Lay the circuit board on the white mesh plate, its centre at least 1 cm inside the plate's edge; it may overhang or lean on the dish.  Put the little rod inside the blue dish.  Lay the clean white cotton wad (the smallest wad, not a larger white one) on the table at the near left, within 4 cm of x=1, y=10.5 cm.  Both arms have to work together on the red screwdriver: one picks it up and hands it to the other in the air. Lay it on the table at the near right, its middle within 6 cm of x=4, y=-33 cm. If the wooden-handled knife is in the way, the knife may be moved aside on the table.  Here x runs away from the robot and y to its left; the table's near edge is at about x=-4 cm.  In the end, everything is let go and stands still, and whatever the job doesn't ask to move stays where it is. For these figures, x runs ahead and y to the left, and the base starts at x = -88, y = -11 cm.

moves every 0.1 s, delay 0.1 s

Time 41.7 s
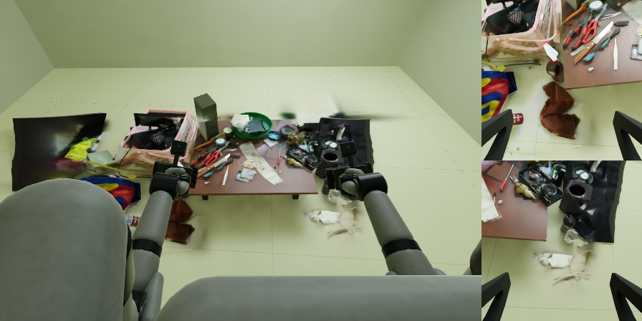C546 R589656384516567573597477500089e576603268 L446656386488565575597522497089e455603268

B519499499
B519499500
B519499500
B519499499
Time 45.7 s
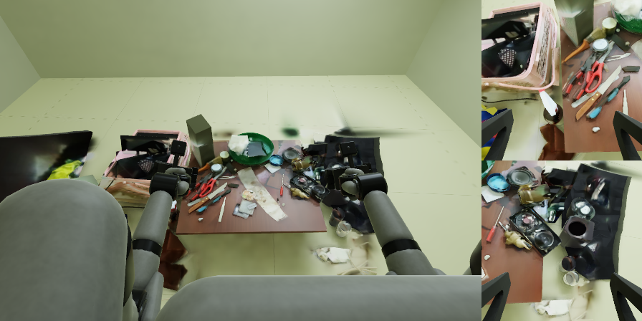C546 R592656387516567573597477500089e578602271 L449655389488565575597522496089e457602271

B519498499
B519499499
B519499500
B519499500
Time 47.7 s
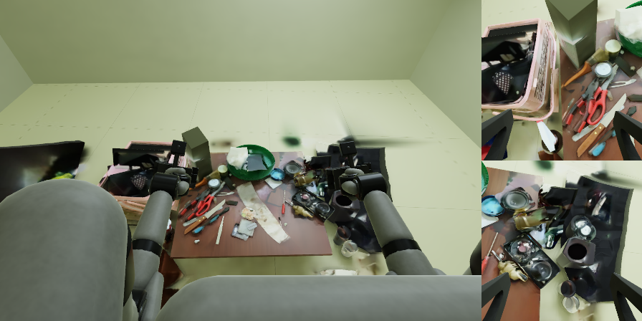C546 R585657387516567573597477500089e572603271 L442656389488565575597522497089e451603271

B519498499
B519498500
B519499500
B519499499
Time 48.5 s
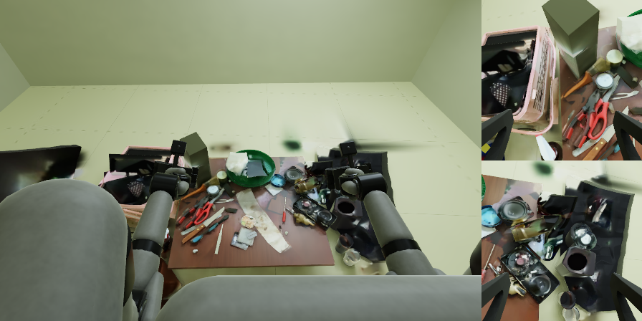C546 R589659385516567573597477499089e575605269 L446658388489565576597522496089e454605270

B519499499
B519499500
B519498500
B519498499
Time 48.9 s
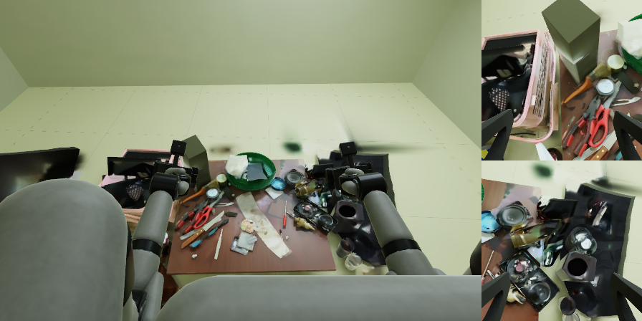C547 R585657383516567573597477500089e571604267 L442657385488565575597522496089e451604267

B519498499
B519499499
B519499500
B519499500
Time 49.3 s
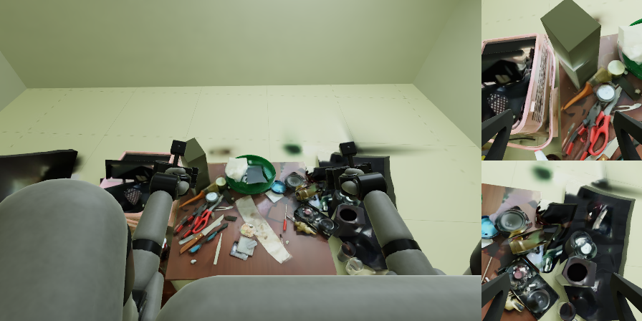C547 R591659385516567573597477500089e578605268 L448658386488565575597522497089e457605268

B519499499
B519499499
B519499500
B519499500
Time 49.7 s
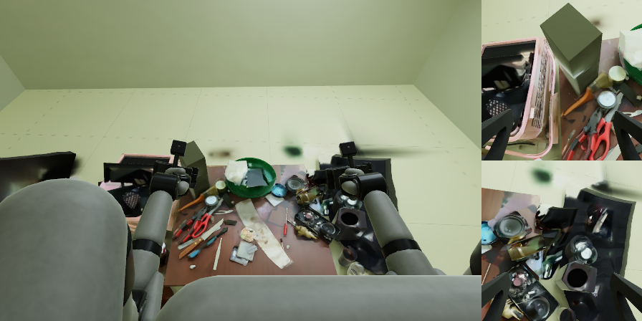C546 R590655384516567573597477500089e577601268 L447654385488565575597522497089e456601267

B519499499
B519498499
B519498500
B519498500
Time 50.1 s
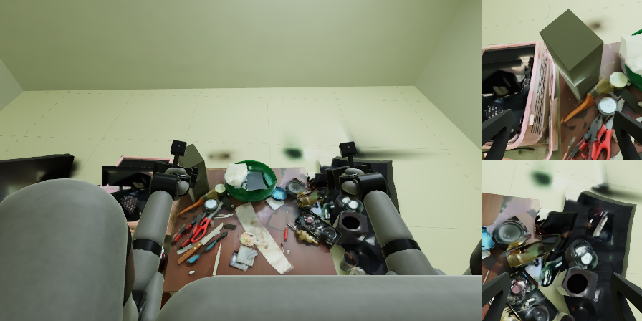C547 R593655382516567573597477499089e579601266 L450654384488565576597522496089e458601266

B519499499
B519499499
B519499500
B519499500
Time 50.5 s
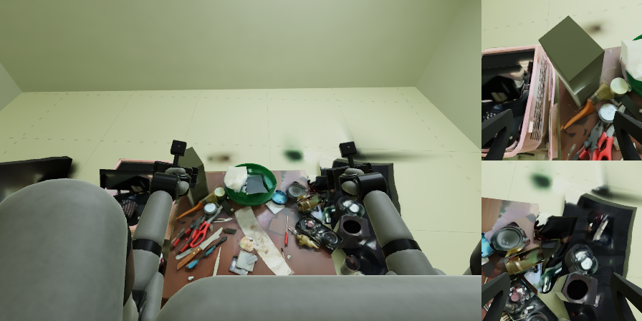C546 R589655387516567573597477500089e576602271 L446654388488565575597522497089e455602270

B519499499
B519499500
B519499500
B514499499
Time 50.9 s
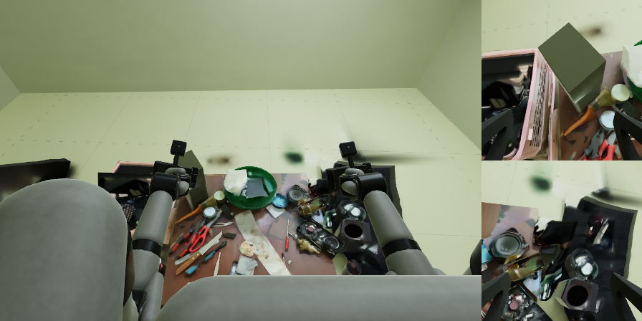C547 R591661382516567573597477499089e577608266 L448660384488565575597522496089e456608266

B509499499
hold
hold
hold
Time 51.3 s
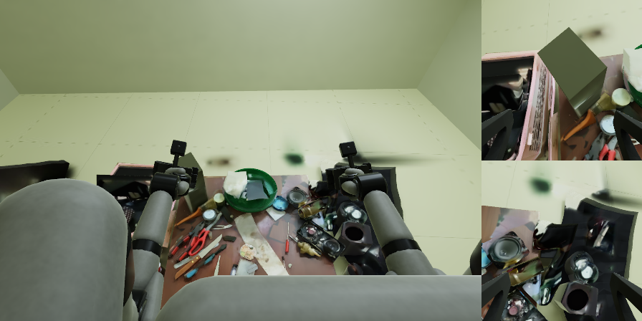C546 R590655386515567573597477501089e578602269 L447654386487565575597522497089e457602268

hold
hold
R495508495498500500460 L499510494500501499460
R490515491496500501460 L498519488499501498460
R484524485493500502466 L496529480498502497460
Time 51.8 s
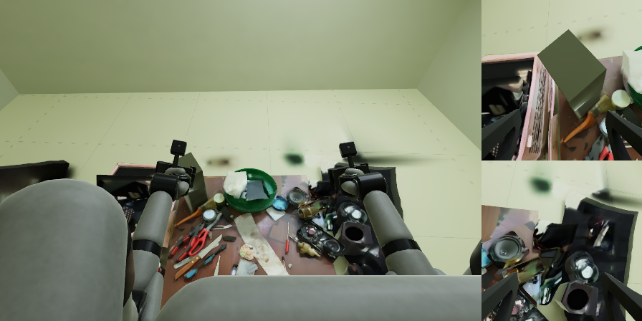C546 R589655385515567572597477501064e577602269 L447654386488564576598522497065e457602267

R482529482492500502487 L495535476498502496480
R482529482492500502500 L495535476498502497500
R483529482492500501500e485506497 L496534477498503497500
R483528482492500501500e483506498 L497532478498503496500
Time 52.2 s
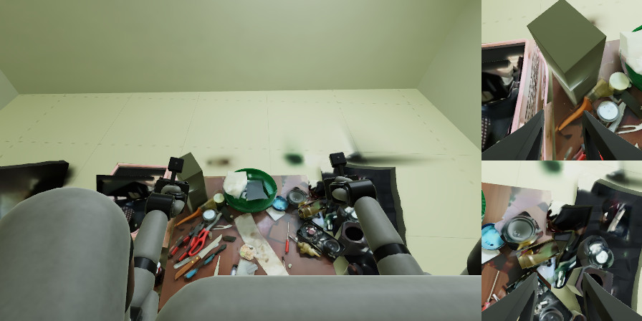C546 R583665379513574566598480504040e574603268 L446667378493566575598518493033e456604262

R479530481492500503500 L495533477498502496500
R486521486494500502500 L497523483499501497500
R486520487494500501500 L497524483499502498500
R483524485493499502500 L497526482499503497500
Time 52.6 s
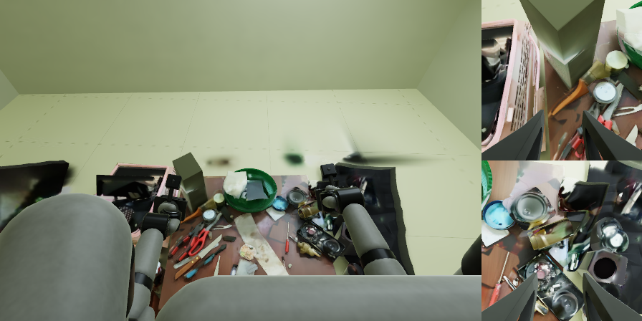C546 R577674373511580558598482505040e570604268 L445678370498567574599513490033e456605259

R480528482492499502500 L494533477498502497500
R487519489495500501500 L496524482
R487519489494500501500e486501503 L498523483499502497500
R485522486493500501500e485501504 L498525483500503496500
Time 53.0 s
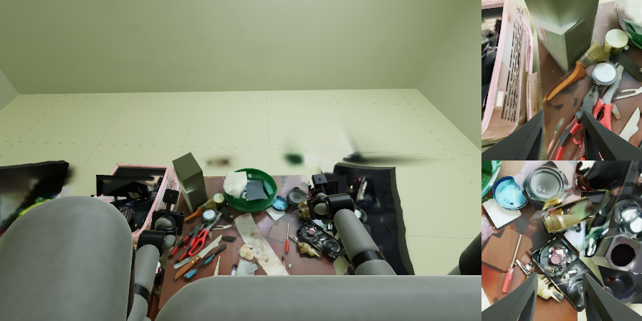C546 R571683368509586551599485507040e567605269 L443688363502568573599510488033e456605258

R479526483492500503500 L495531479498502497500
R486520487494500502500 L499520487
R487518489495500501500 L500516492500502498500
R484520490494499501500 L498519491501503497500
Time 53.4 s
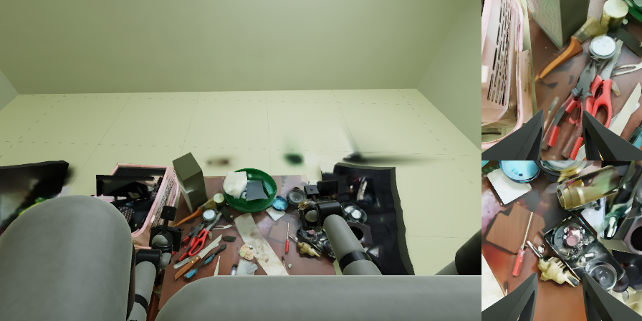C546 R565693361507591542599488509040e562604271 L442699355507570571599506485033e456605259

R479525486493499502500 L497527483499503497500
R488514493497500501500 L501516490499502498500
R489514494497500501500 L505507500501501498500
R486520491495500501500 L503505504502502498500
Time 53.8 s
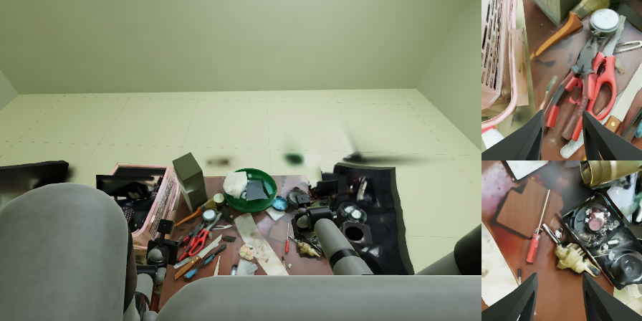C546 R558701356505594534599491511040e558603275 L440708348510571570599503483033e458603266

R481528484492500501500 L500514495500502497500
R487516492496500501500e489509504 L505511496e496514488
R488516496497500501500e489499516 L504504502e495514482
R486525490494500502500 L498504496
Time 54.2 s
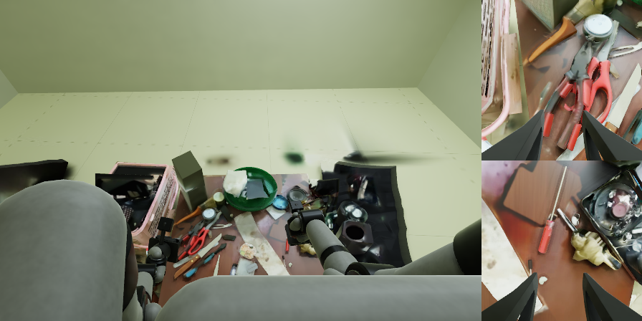C546 R549710347504596526599493510040e549605275 L437710348516569571598500479033e452607264

R478530485492499502500 L493507490
R482514499497499502500 L497507493
R484515505498499503500 L497510492
R489521499496499502500 L498508493
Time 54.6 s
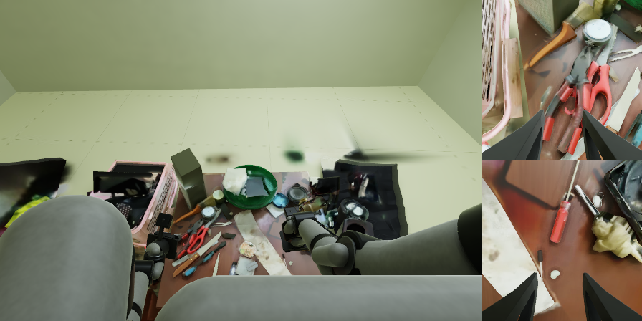C546 R551713344502598518599496511040e553598286 L443705348514569571598500480033e456608255

R490525494495499502500 L499506496
R489523494496500502500 L498510494
R492518495497500501500 L499511493
R495514497497500501500 L499509495
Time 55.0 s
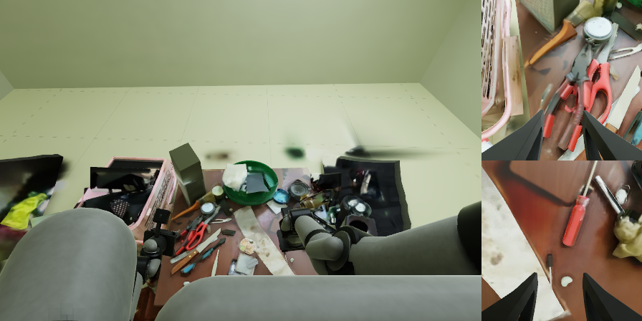C547 R545714341500599513599498512040e548597286 L441698346514569571598500481033e451609245

R496512498 L499506497
R496510499498499501500 L499505498
R496510498 L499505497
R495509499498500501500 L498504497
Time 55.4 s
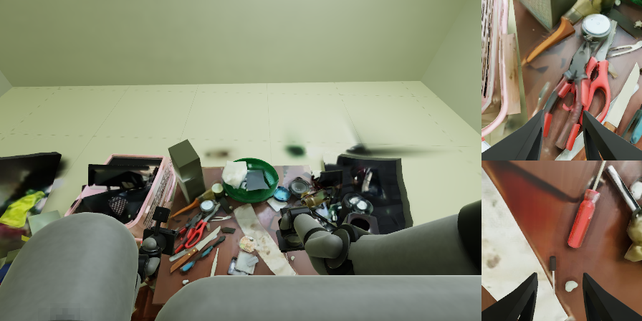C546 R544710345500600510599499510040e546594291 L441692352516569570598500478033e448606249

R495509498 L497504497
R496507499 L497505497
R497505499 L497505497
R497503499 L498503498
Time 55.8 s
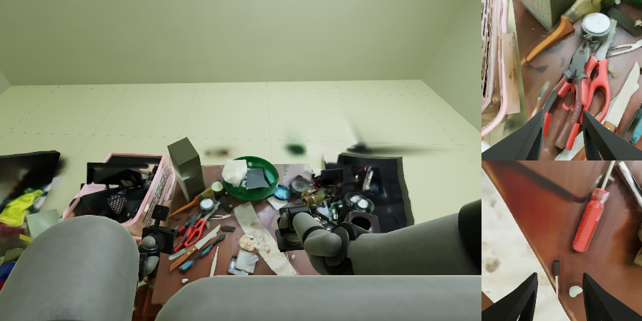C546 R541709340500600509599499512040e545594286 L439689346515569571598500480033e446605241

R498502499 L498502498
R499501499 L498502498
R499501498 L497502498
L497502498
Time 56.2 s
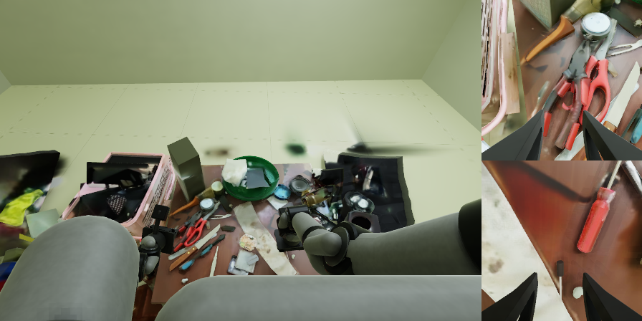C546 R540710339499600508599501511040e545593287 L439689346515569571598500480033e446605240

R502501502e499503497 L497502498
R503500503e497505494 L498502498
R503502499 L498502498
R503504494e496501499 L498502498
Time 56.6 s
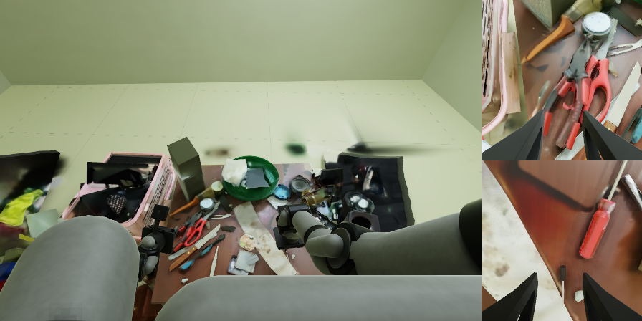C546 R540709341498600509599501512040e546593287 L439689346515569570598500480033e446605240

R501503496 L498502498
R501502498 L499502498
R500502498 L499502499
R500502498
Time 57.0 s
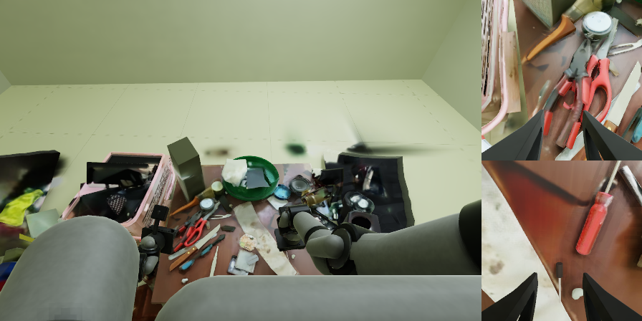C546 R541709340499600509599500512040e546594286 L439689345515570570598500480033e446605240

R499502497
R499502498
R499502498
R498504499499499500495
R498506501499499500495
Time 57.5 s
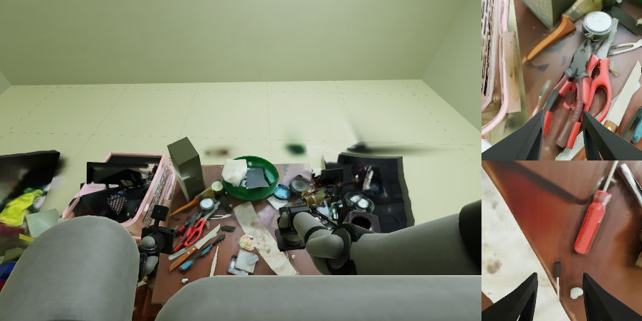C546 R541709340499600508599500512039e546594286 L439689345514570570598500480033e446605240

R498506501499499500492
R498505502500499501492 L500504498
R497504501500500501493 L500503497
R498504500
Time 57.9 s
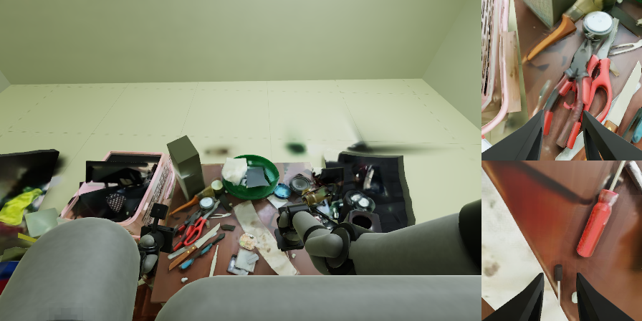C546 R541710343499600508599500512027e545595289 L439688349515570570598500480033e445606242

R498503501 L499501499
R497504500 L499502499
R498504499500500501495 L499502499
R498503499500500501495 L499502499
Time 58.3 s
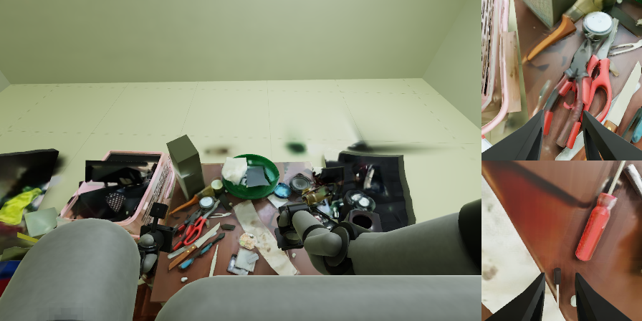C546 R541710343500600508599499512025e545594289 L439687349515570570598500480033e445606242

R499502499500500501492 L500502499
R499502499500500500492 L500502499
R501502499500500500492 L500502499
R500501499500500500494
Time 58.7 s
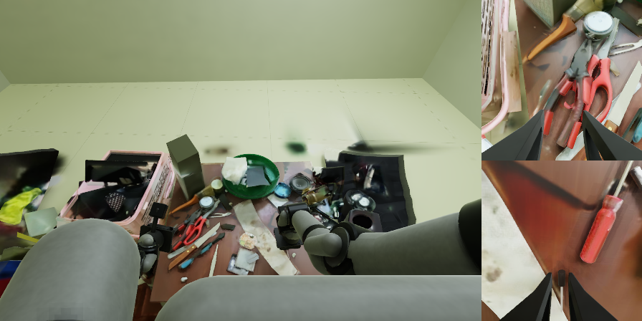C546 R540709343499600508599500512013e545594289 L438687349514570570598500480033e445606242

R500501499500500500495
R501502498499500500495
R502502499499500499495
hold
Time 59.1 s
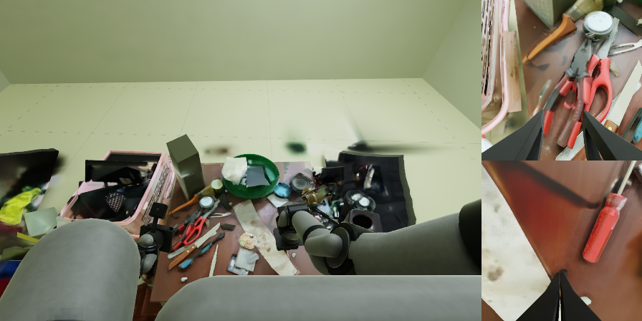C546 R540710343498600508599501512000e545594289 L438687348515570570598500480033e445606241

hold
hold
R500498499501500502506
R500495499502500504500
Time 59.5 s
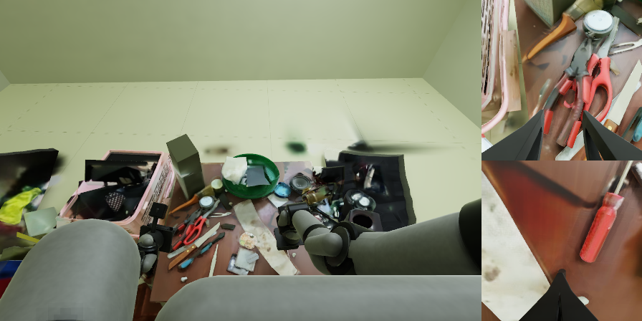C546 R540709343499600507599500512000e545594290 L438687348515570570598500480033e444606241

R511489503e492497484 Le506486509
R513485511503500498500e485507470 Le507481513
R500483496e478493476 L502497501e509475517
R493484482496500501500e487506466 L506489507
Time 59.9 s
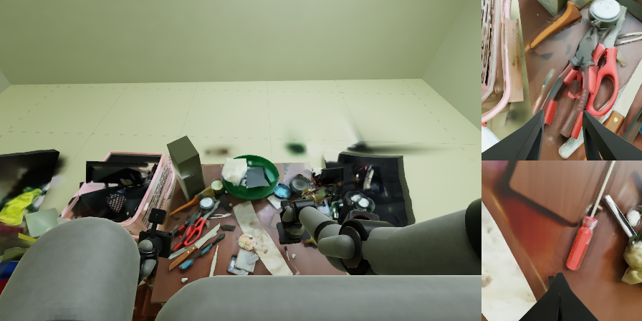C546 R542707346498599512599501512000e550593290 L437692346513571569598500481033e445605243

R491485493e493508474 L505488509503501500500
R495493500 L505493506
R500502495 L504496504
R500502495 L504497503
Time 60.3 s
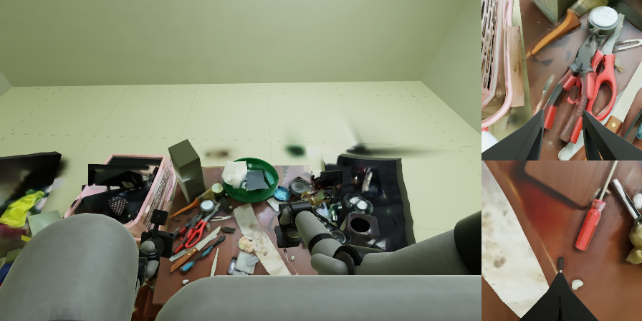C546 R542706347497599510599502512000e549598285 L439693350513570570598501481033e448605248

R499501498 L504498503
R499500498 L503498503
R499500498 L504498503
L504498503
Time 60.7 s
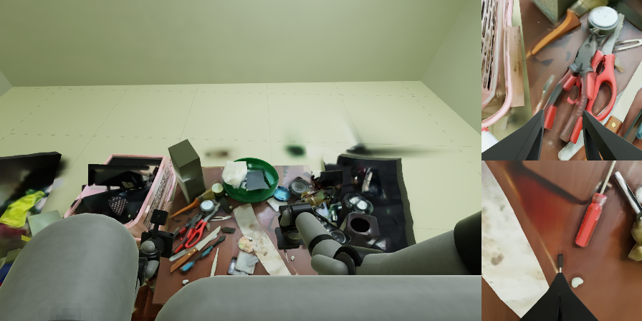C546 R542707346497600509599502511000e549599285 L439693350513570570598501481033e448605248

R499500498 L504497503
R499500498 L504497503
R499500498 L503498503
R499500498 L503498503
R499501498 L504498503
L504498503
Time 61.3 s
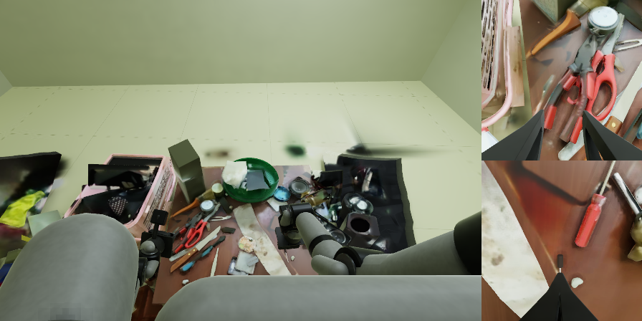C546 R542707346497600509599502511000e549599285 L439693350513570570598501481033e448605248

L504498503
R499498502 L504497503
R499498502 L504498503
R499499501 L503498503
L503497503
L502497503
R500498502 L502498503
R500502501504500501526 L502498502
R499507499507500501526 L502497503
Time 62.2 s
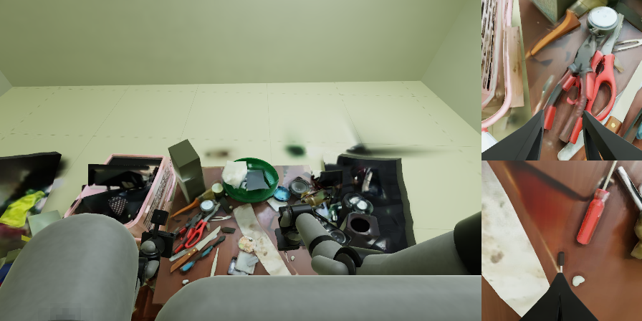C546 R542707346497599510599502512004e549599284 L439693351513570570598501481033e448605248

R499513494508500500517 L502497503
R500517489508500500500 L502498503
R501513493509500499500 L502498503
R502510496509501499500 L502497503
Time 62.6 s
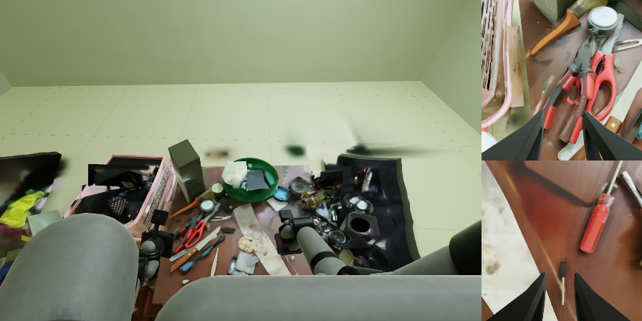C546 R541712345495598522599502512025e549603278 L439693351513570570598501481033e448605248

R501509498505500499500 L503497503
R502508498 L503497503
R503504501 L502498502
R500500500500500500500 L502498502 B500500500
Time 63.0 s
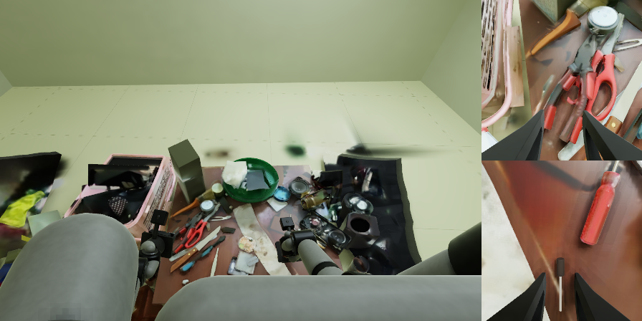C546 R542716343496596526599501511025e549604277 L439693350513570570598501481033e448605248

R500500500 L502497503
R501499501 L502497503
R501493503 L502498502
R500492503 L502498502
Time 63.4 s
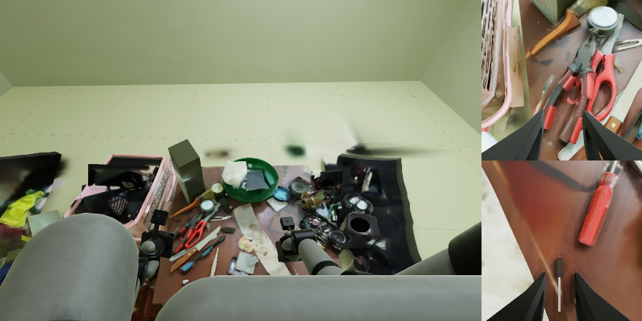C546 R543716343496597526599501511025e549604277 L439693351513570570598501481033e448605248

R499496501 L502498502
R500502493 L502498502
R501502494 L502498502
R500502495500500500495 L502497503
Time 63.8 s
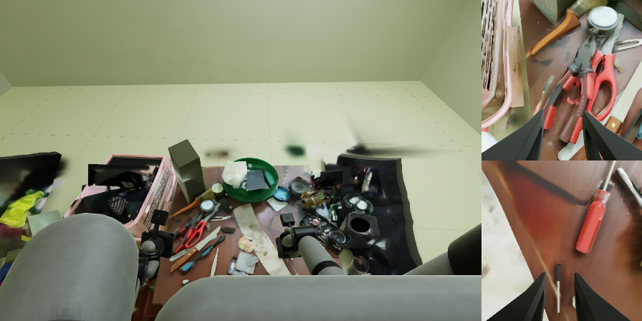C546 R543714344496596527599501511025e549604275 L439693351513570570598501481033e448605248

R500501498500500500495 L502497503
R500500498500500500492 L502498502
R500499499500500500492 L502498502
R500499500500500500492 L502498502
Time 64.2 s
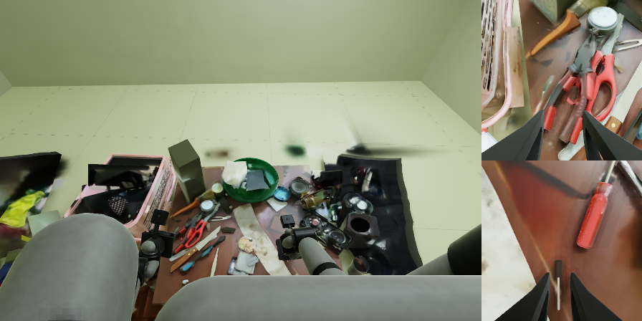C546 R543714344496596527599501511016e550605275 L439693351513570570598501481033e448605248

R499500498500500500494 L502498502
R499500499500500500495 L502498502
R499500498500500500495 L501498502
L500498501
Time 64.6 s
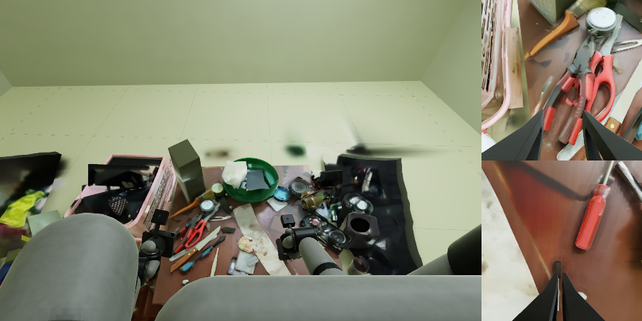C546 R543714344496596527599501511002e550605274 L440693351514570570598501480033e448606248

hold
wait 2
R499497499500500502500
R500494500501500504500
R500491498
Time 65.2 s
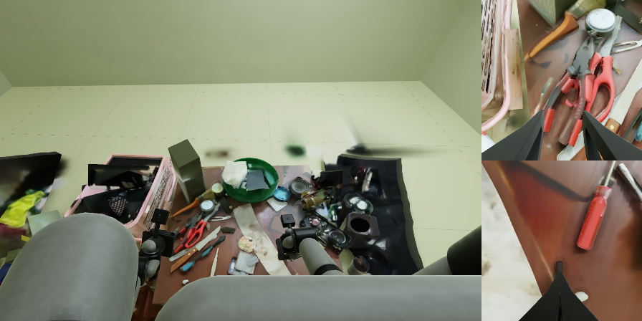C546 R542714344495596528599502511000e550605274 L440693351514570570598501480033e448605249

R501490495
R499486496
R500482497
R501488498
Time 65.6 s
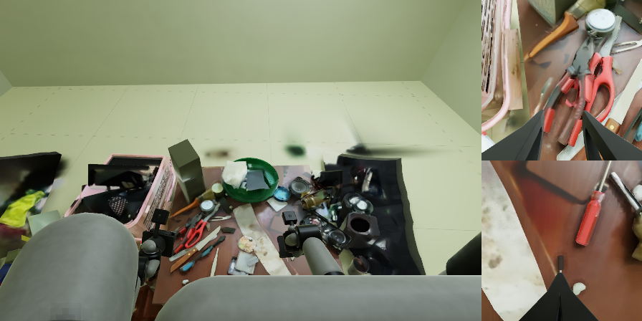C546 R542708344493596529599504511000e551608267 L440693351514570570598501480033e448605249

R501498497
R501502495
R500501497
R501500498
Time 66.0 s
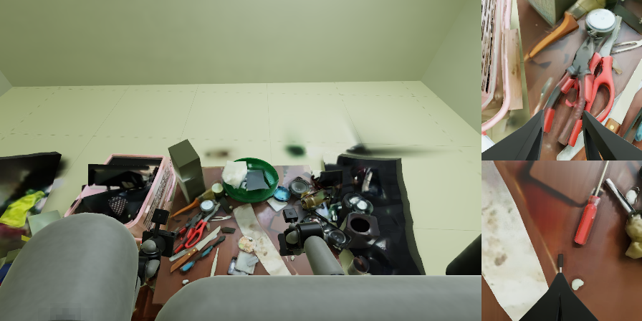C546 R542706344492595529599504511000e552608265 L440693351514570570598501480033e448605249

R500500498
R500500498
R500501498
R500500498
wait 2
R500501498
R500501498
hold
R500505500500500499526
R499511500500500497526
R499511503501500497518
R500506508502500497500
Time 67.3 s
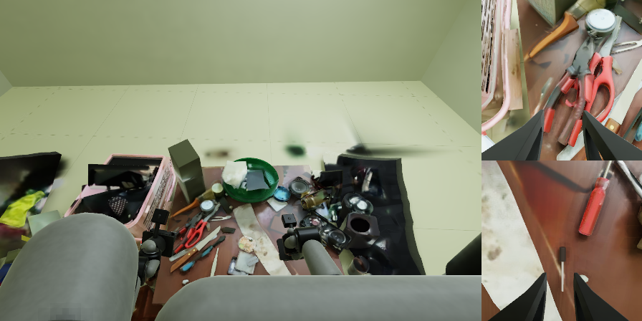C546 R542710341494596527599503511024e551608266 L440693351514570571598501480034e448605249

R501503510502500498500
R500503507
R500503506501500498500
R501502506
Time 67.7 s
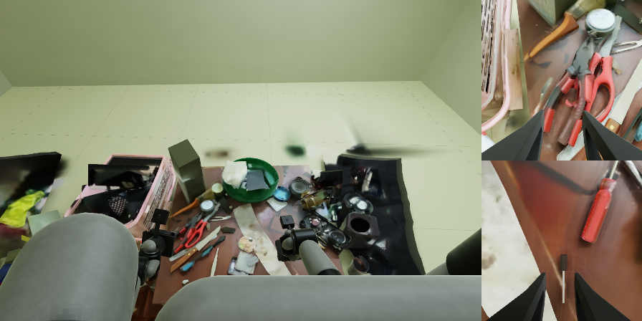C546 R542713342495596527599502511025e550606271 L440693351514570571598501480034e448605249

R500502507
R501502507
R501500506
R501497506
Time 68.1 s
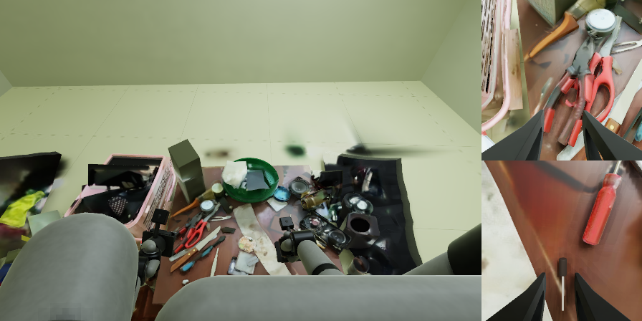C546 R542716342496596527599501511025e549604275 L440693351514570571598501480034e448605249

R501496506
R501497504
R501497504
R501497504
R501497504
R501497504
R501497503
R500498503
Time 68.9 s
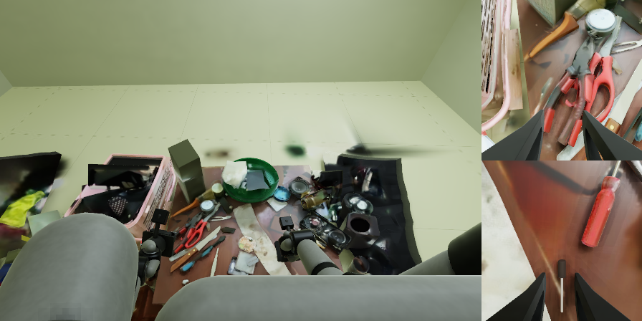C546 R542716343497596527599500511025e549604276 L440693351514570571598501480034e448605249

hold
hold
hold
hold
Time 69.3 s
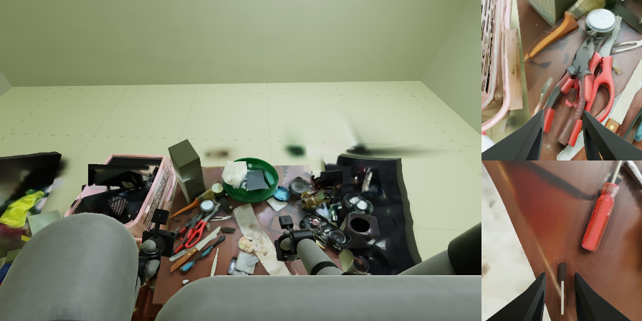C546 R542715344497596528599500511025e549604277 L440693351514570571598501480034e448605249

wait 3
R501500500
R501501501
R501502502
R499501503
R499499504501500501495
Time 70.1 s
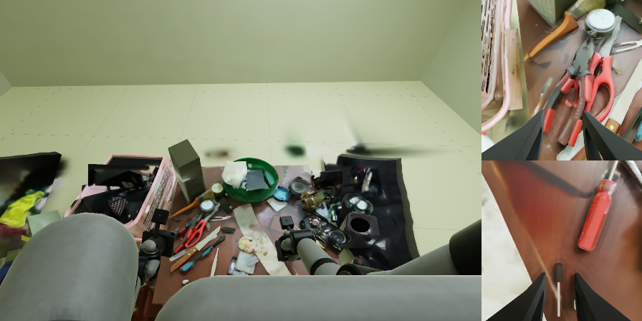C546 R542716344497596528599500511025e549602279 L440693351514570571598501480034e448605249

R500500500500500500495
R500500500500500500492
R499499502500500500492
R499499501500500500492
